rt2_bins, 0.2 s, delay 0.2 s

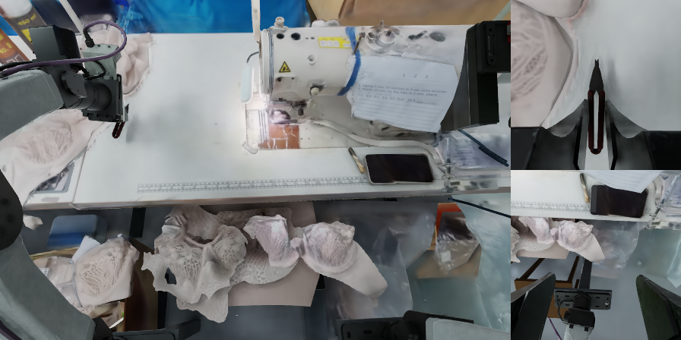R 275 -289 298, 45 2 -89, 3 -100 -1, 87. L 496 310 39, 59 -6 -81, -13 -99 -2, 17. Camera 79 14 575, 43 -4 -90, -5 -100 2

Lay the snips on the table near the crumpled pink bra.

0 128 128 128 128 128 128 0 129 128 124 129 127 129 255
